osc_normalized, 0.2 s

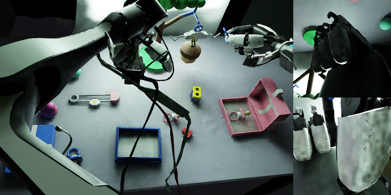R 580 -177 168, 23 97 0, -87 21 44, 38, tips 14 103 79, 14 39 84, 21 74 13, 40 72 5, 56 71 -7. L 455 88 146, 7 -76 -65, 47 60 -65, 86, tips 20 -125 81, 23 -14 84, 20 -73 15, 36 -72 4, 53 -71 -8. Camera -5 209 702, 54 -14 -83, -9 -99 11

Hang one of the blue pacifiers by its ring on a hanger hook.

[0.028, 0.011, -0.022, -0.007, -0.003, 0.004, 1.00, 0.000, 0.000, 0.000, 0.000, 0.000, 0.000, 0.000, 0.000, 0.000, 0.000, 0.000, 0.000, 0.000, 0.000, 0.000, 0.000, 0.000, 0.000, 0.000, 0.000, 0.000, -0.92, 0.000, 0.000, 0.000, 0.000, 0.000, 0.000, 0.000, 0.000, 0.000, 0.000, 0.000, 0.000, 0.000, 0.000, 0.000]
